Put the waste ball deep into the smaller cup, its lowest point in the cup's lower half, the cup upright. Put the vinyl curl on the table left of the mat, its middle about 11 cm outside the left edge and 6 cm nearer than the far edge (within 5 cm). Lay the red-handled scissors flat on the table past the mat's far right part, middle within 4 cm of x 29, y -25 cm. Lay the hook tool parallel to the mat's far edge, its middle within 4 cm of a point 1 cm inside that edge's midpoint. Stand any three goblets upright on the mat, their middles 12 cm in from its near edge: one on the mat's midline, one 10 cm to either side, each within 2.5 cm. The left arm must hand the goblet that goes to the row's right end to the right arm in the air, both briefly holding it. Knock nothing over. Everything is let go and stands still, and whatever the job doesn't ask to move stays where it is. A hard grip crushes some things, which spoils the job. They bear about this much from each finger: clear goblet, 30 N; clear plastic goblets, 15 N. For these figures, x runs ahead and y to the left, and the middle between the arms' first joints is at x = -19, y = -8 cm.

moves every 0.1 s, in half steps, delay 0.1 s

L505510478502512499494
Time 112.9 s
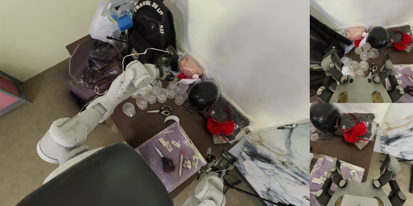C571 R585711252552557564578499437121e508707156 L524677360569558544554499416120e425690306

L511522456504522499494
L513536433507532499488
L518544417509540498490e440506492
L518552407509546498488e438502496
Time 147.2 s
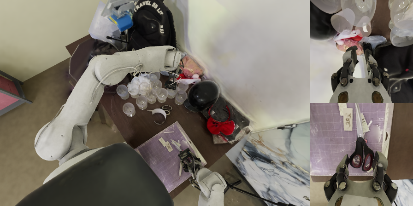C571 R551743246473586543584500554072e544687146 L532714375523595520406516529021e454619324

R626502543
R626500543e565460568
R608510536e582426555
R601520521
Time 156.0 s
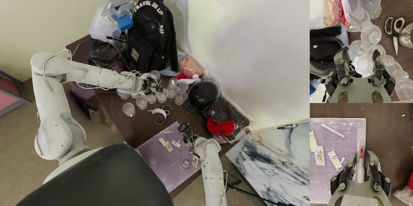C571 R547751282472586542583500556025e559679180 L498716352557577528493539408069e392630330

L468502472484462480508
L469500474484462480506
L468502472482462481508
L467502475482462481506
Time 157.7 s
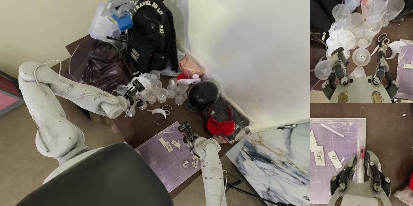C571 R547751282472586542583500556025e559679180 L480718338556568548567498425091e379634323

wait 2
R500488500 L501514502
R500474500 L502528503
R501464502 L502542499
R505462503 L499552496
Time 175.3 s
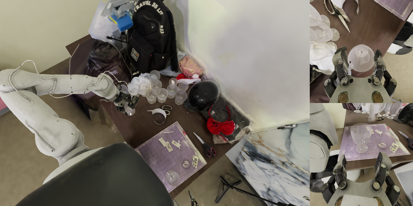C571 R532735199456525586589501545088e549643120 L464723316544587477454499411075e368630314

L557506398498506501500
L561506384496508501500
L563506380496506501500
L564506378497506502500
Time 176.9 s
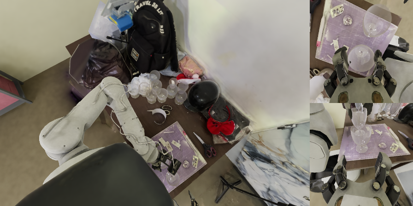C571 R532735199456525586589501545089e549643120 L514730238542586472446499416075e445664322

L495534491
L493522498500500503516
L493512498500500503516
L493506498500502503512
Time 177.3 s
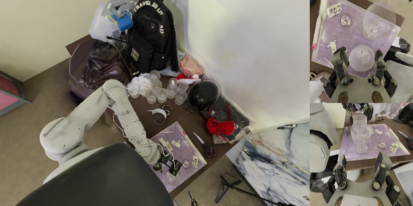C571 R532735199456525586589501545089e549643120 L514733238542587472447498415089e446666321

L493506498
L496504498
L496504498
L496504498
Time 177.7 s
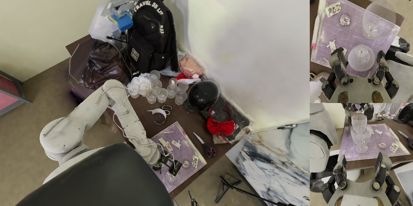C571 R532735199456525586589501545089e549643120 L514733238541587472446498416091e446666321

L496504498
L496502498
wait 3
L497482502
L495464507
L492452532500494497500
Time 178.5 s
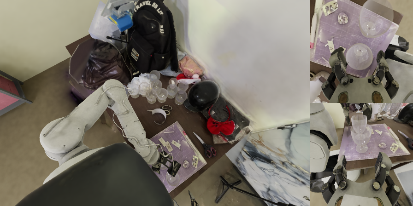C571 R532735199456525586589501545089e549643120 L512731238539588471445497416091e444665322

L486452552501490494500
L466466579500488497500
L452478600500486497500
L445486613500484497500
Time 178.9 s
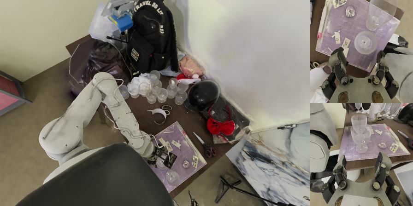C571 R532735199456525586589501545089e549643120 L504725252542587474452497413091e429658328

L441488616502484499500e348458519
L440492620502484499500e346452500
L443492617500484497500
L440492620502482499500
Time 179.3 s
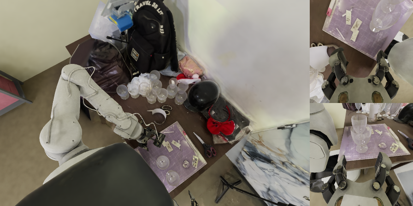C571 R532735199456525586589501545089e549643120 L491724275544587478460497408091e401648330

L440492620503482500500
L439492623503482500500
L441490624502482499500
L440490627503482498500
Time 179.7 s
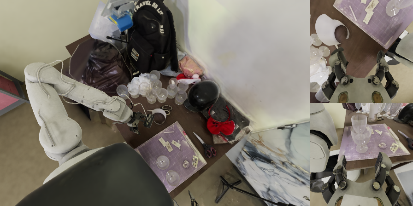C571 R532735199456525586589501545089e549643120 L478723297546587482470496405091e379635322

L440492627504482499500
L439492626504482499500
L439490626504484499500
L437492627503484500500
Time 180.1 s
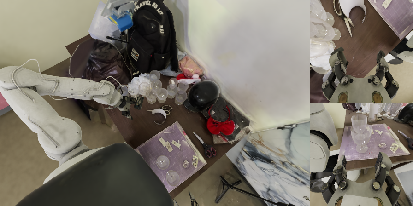C571 R532735199456525586589501545089e549643120 L465722320548587487480497402091e367628313

L439490628504482499500
L441490624504482499500
L441490619503484498500e499484496
L452490603503488498500e504486502
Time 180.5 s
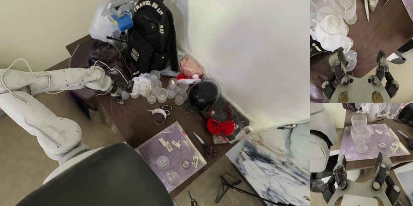C571 R532735199456525586589501545089e549643120 L452721343550587493491497400091e364625309

L454494583502490503500
L478494546501494502500
L498494520
L505496503
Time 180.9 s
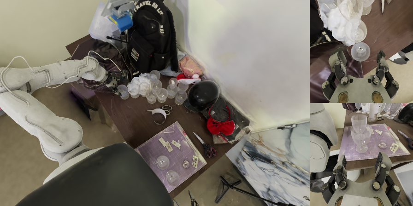C571 R532735199456525586589501545089e549643120 L446721353548587495495497400091e365623310

L504494505
L504494505
L504496505
hold
hold
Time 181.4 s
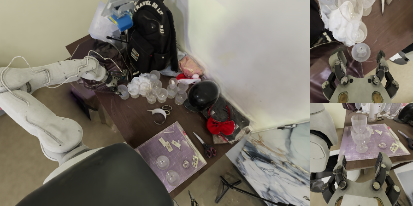C571 R532735199456525586589501545089e549643120 L447721354549587496495498400091e365624310

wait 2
L501512502
L503526500
L499544498
L495554497
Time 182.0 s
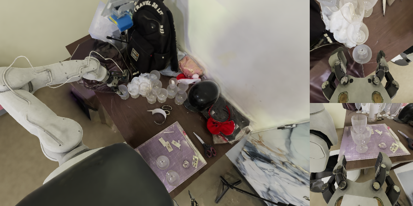C571 R532735199456525586589501545089e549643120 L448724355550587496495499400091e366625312

L493552498
L492548496
L488540497
L482532499
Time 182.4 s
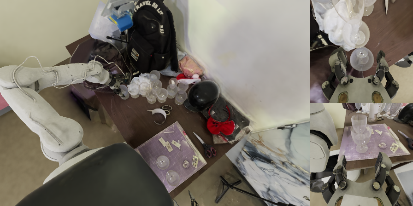C571 R532735199456525586589501545089e549643120 L450731354551586495494498400091e369628314

L480524501501498504495
L478518502501498504495
L478516502499498506492
L479514499499498506492
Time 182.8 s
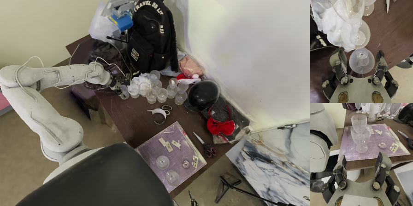C571 R532735199456525586589501545089e549643120 L450732354552585496494499400083e369628315

L479514499499498506492
L480514498499498506492
L484510500499498506492
L488506502501498504492
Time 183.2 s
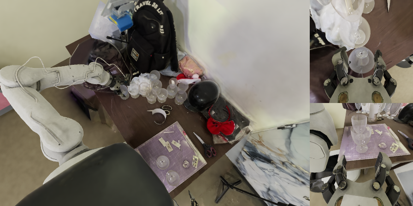C571 R532735199456525586589501545089e549643120 L449733354551586496495498400075e369628315

L488506502500500503492
L490506500500500503495
L490506500500500503495
L490494500500500503506
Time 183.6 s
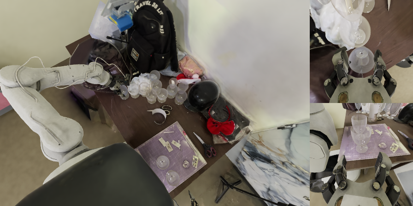C571 R532735199456525586589501545089e549643120 L449733354551586496495498400075e369628315

L490482500
L494466502
L505452506
L511452507
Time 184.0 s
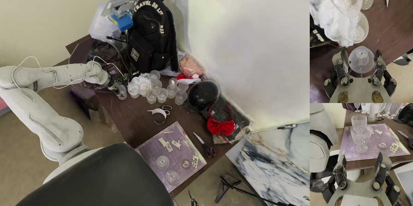C571 R532735199456525586589501545089e549643120 L445729354548588495496497400075e368626313

L515456503
L514472502
L513484500
L512490498
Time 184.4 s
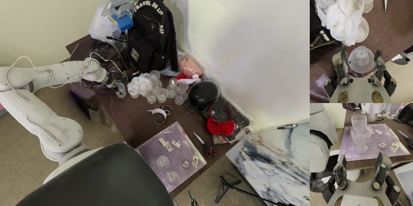C571 R532735199456525586589501545089e549643120 L446725354548588496496497400075e366625311

L511490501
L511490501
L511490501
L507494499
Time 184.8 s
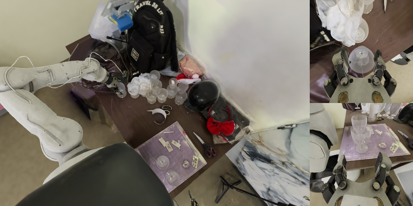C571 R532735199456525586589501545089e549643120 L447724354549587496495498400075e366625311

L504496499
L503498500
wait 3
L510500471500506500500
L518500442500514500500
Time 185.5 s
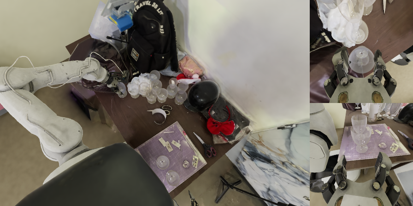C571 R532735199456525586589501545089e549643120 L448724352549587495494498400075e366625311

L530502412500524500500
L537504396501528502500
L549506384498530501500
L556506384498530501500
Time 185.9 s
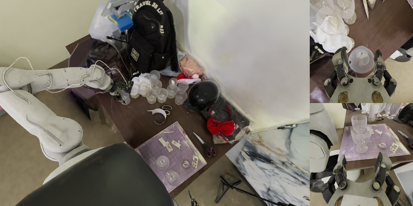C571 R532735199456525586589501545089e549643120 L456723334548587487475499403075e367625312

L560506383498532501500
L563504383497534500500
L564502385499532498500
L563502386500532500500
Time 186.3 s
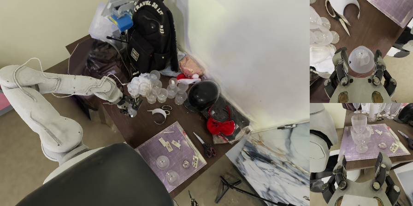C571 R532735199456525586589501545089e549643120 L469725311543587476455498411075e373631318

L563502383500534500500
L565500386499532498500
L565498386499532498500
L563498386499532498500
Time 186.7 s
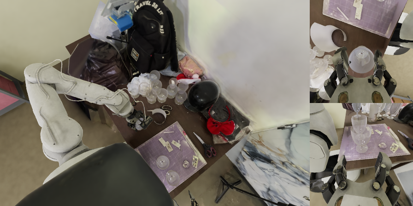C571 R532735199456525586589501545089e549643120 L482725287536587467436498424075e387642326

L564500385499532498500e603584523
L563502386499532498500e611588511
L557510398499528498500
L547518414499524498500
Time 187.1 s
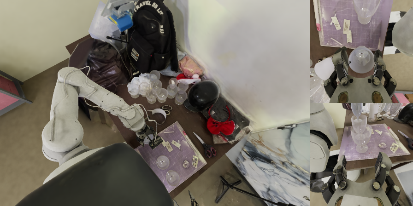C571 R532735199456525586589501545089e549643120 L496726263528587459419499441075e408658329

L528530442498516501500
L514540463500510503500
L502540483
L495534491
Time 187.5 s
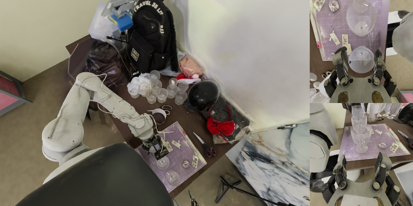C571 R532735199456525586589501545089e549643120 L500732257526587458416499446075e417664328

L492520496500500503517
L492510496500500503517
L495506497500500500511
L495506497
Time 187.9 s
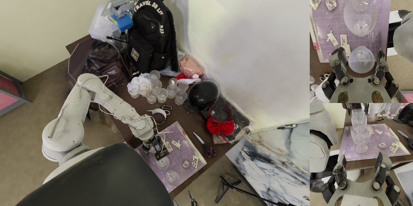C571 R532735199456525586589501545089e549643120 L500733257526587458416499446091e418665328

L492506496
L493506498
L496504498
L497504500
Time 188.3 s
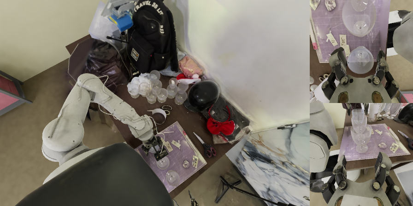C571 R532735199456525586589501545089e549643120 L499733257526587457416499446091e418665328

hold
hold
hold
L500482500
L500466500
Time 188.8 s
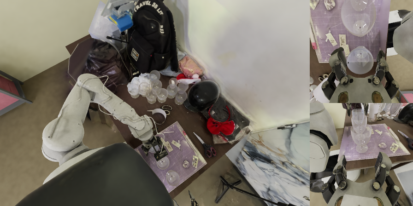C571 R532735199456525586589501545089e549643120 L498733256525587457416498446091e417664328

L495448509
L489438519
L472438530
L459440538
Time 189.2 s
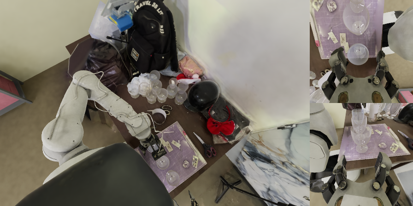C571 R532735199456525586589501545089e549643120 L494723259525587457416497446091e411658329

L448446547
L445450549
L452458543
L462466536
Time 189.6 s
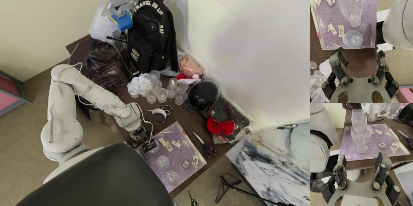C571 R532735199456525586589501545089e549643120 L482714268525587457416497446091e397648330

L483480521
L499490508
L506494501
L504494502
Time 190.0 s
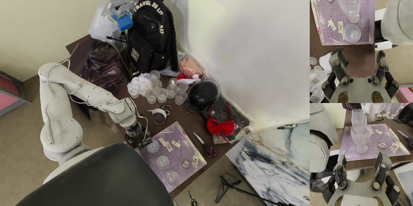C571 R532735199456525586589501545089e549643120 L480712270525587457416498446091e391644329

L504494502
L504496502
hold
hold
hold
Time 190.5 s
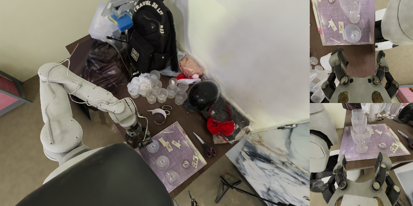C571 R532735199456525586589501545089e549643120 L480711270525587457416498446091e391644329

hold
hold
hold
hold
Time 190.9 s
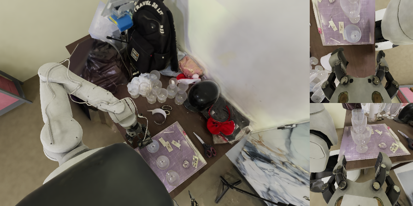C571 R532735199456525586589501545089e549643120 L480711270525587457416498446091e391644329

hold
hold
hold
hold
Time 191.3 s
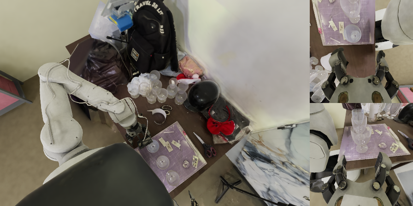C571 R532735199456525586589501545089e549643120 L480711270526587458416498446091e391644329

hold
hold
hold
hold
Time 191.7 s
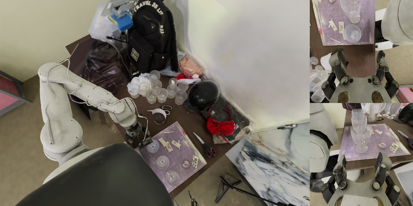C571 R532735199456525586589501545089e549643120 L480711270526587458416498446091e391644329

done
